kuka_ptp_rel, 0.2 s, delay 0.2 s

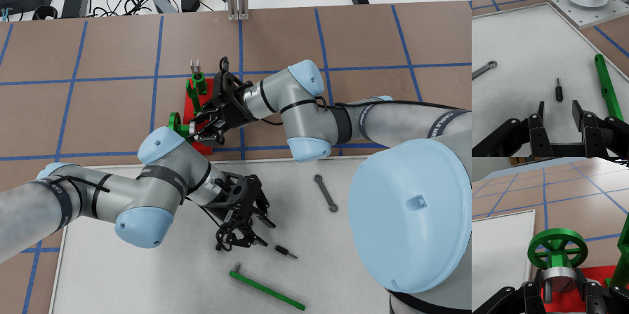R joints 102 -48 99 -155 -35 -63, 574 117 68, -4 83 -55, 99 -5 -15, 47. L joints -106 -108 -124 -52 47 106, 320 -46 63, -37 -61 -70, -88 47 6, 40. Camera 176 -4 792, 41 2 -91, -2 -100 -4

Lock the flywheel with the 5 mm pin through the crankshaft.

R: GRIP(6.3)
L: PTP_REL {A1 0.05, A2 0.05, A3 0.02, A4 -0.13, A5 0.00, A6 0.04}
L: GRIP(40.1)
